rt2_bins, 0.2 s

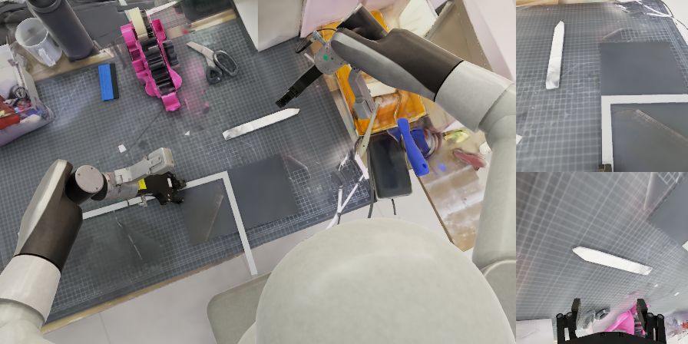R 532 -149 101, 8 47 -88, -55 76 36, 69. L 433 156 15, -2 -68 -73, -100 4 -1, 0. Camera 120 72 1071, 26 -9 -96, -33 -94 0

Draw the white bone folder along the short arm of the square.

0 127 154 103 104 116 175 0 128 128 128 128 128 128 255
